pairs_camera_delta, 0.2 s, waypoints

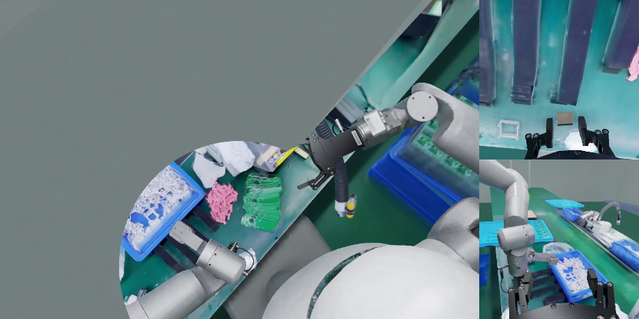R 111 14 712, -90 43 -4, -43 -90 10, 71. L -33 268 972, 0 25 97, 50 -84 22, 33. Camera 1032, 0 -26 -97

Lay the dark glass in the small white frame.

R: position x=+0 y=+0 z=+0 | L: position x=-2 y=+2 z=+9 rotation rx=-0.1 ry=+0.0 rz=+0.0 grip=-1
